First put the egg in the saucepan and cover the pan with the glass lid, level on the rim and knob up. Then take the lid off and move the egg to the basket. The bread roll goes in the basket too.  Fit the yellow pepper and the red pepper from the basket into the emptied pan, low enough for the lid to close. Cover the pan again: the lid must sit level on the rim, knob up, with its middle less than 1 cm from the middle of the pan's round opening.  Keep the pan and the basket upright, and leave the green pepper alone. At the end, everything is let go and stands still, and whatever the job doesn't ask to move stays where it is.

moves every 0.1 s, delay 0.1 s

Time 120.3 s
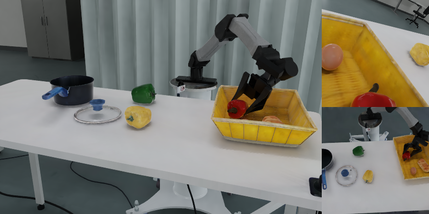C519 R569594520424528441435459564058

R507490504501498500504
R510481506501496500500
R511472509502495500500
R512466511502495501500
R513466512503494501500
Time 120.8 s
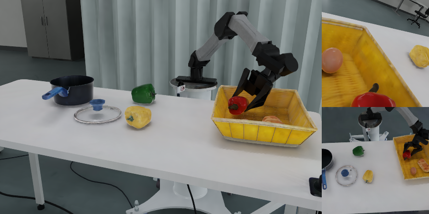C519 R570588520426528439433461563058

R510480510504495502500
R506493508505497502500
R502502507505498503500
R501506507505499503500
R502505506504499502500
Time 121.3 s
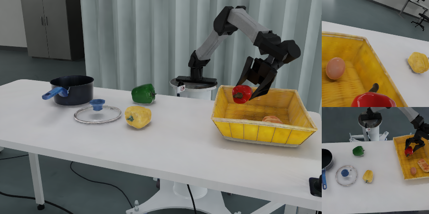C519 R572581522428528437431461561058

R502505505504499502500
R502504505504499502500
R502504503503499501500
R502503502
R501502500
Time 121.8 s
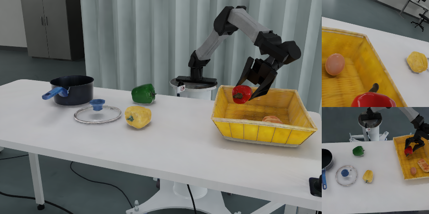C519 R572582523428529437431458559058

hold
hold
hold
hold
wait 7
R500502499
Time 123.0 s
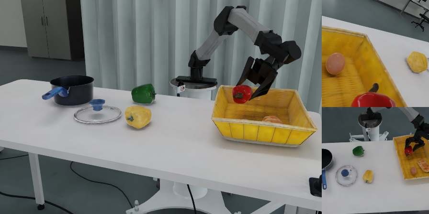C519 R573582523428530437431458559058

R500503500
R500503500
R500503500
R491490502502499500500
R483476504503498500500
R475457507506495500500
R466437511506494500500
R458421515506493499500
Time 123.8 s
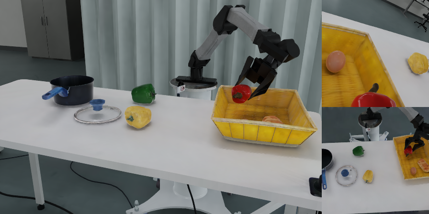C519 R571580523430533437429455554058

R468436514504495500500
R469443517507493501500
R468451519511492502500
R462447521513490502500
R454433522510491501500
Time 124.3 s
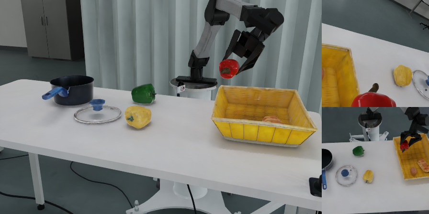C519 R559559526435539435425452546058

R464440519505493500500
R464438521504493500500
R462445524506491500500
R454447526509490500500
R450452528508492500500
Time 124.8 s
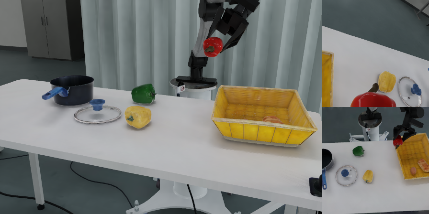C519 R542539530441546433421450535058

R450456529507493501500
R458463529506493501500
R475474523505493501500
R474480522504494500500
R469483523504495500500
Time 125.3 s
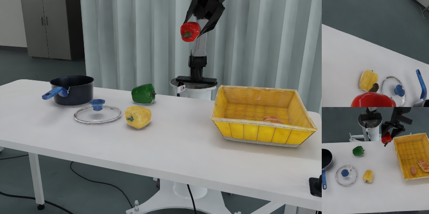C519 R526530534444551435420448529058

R460482526503496500500
R468482523502497501500
R470488523501497501500
R471497523502496501500
R468503522503496500500
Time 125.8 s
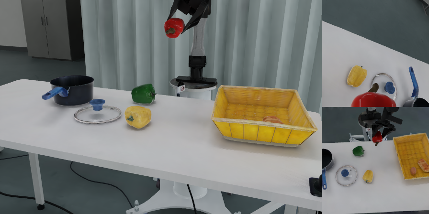C519 R513528540445554436419448525058

R460503519
R459501516498499501500
R461501516497498502500
R475494510496497502500
R475493510495497502500
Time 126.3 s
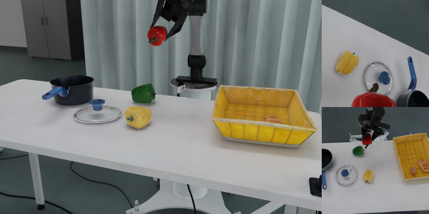C519 R497536547446560441418448522058

R471493510495497502500
R464498515496498502500
R470496514497499503500
R471496513497498503500
R472495511496496503500
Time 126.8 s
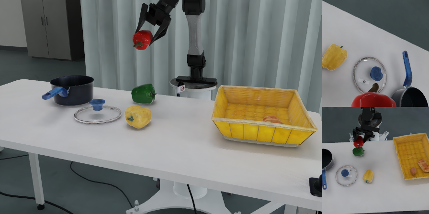C519 R484540551446561442417449523058

R466498513496496503500
R472496513497498503500
R470496513497498504500
R470497510497497504500
R465503511497496503500
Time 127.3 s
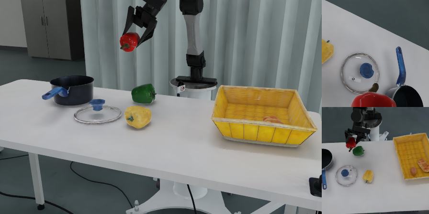C519 R472542555447561442417449522058

R471504510498497502500
R468508510499497502500
R468512507500496502500
R462517508501496501500
R469514507501497501500
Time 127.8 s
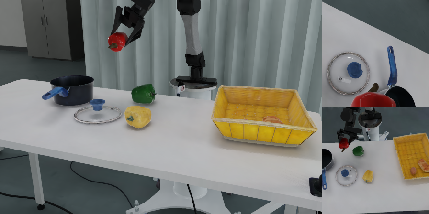C519 R460544560447560439417449522058

R467511508500497502500
R466504506499496503500
R460501507497495504500
R466497506497496505500
R465498507498496505500
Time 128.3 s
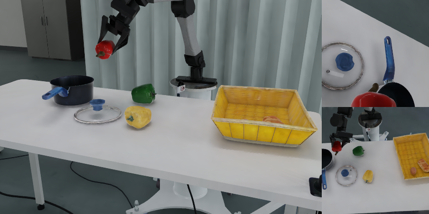C519 R447552564450563440415451519058

R464497505498495505500
R457499506497495505500
R467499507498496504500
R466502510498496504500
R465502508498494504500
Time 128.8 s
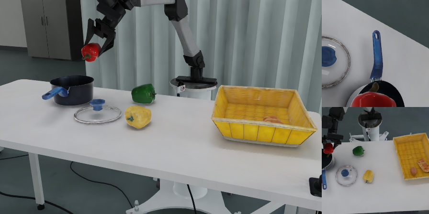C519 R433555568451562439415450518058

R462502508498494504500
R458507511499494503500
R459512514500493502500
R472511511500493501500
R477516510501492500500
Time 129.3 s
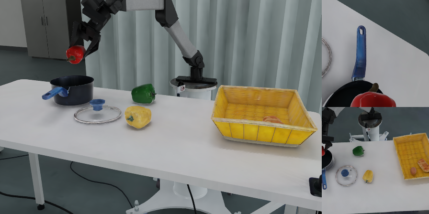C519 R417558572452558435416448515058

R480517509501492500500
R483511506501493500500
R486515508501493499500
R489515508501494499500
R490516507501494499500
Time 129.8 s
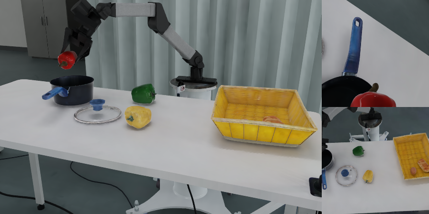C519 R409564574457558431415448510058

R491515507501494499500
R494510506501496499500
R498509506501496499500
R500508505501496499500
R499509504501496500500
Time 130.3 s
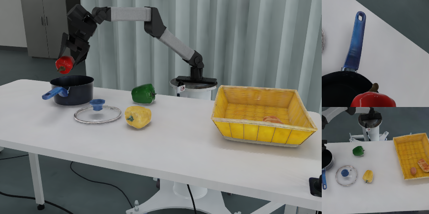C519 R406568575461559429414449505058

R498511505501497499500
R497513506501497499500
R497514506501497499500
R497511506
R498507506
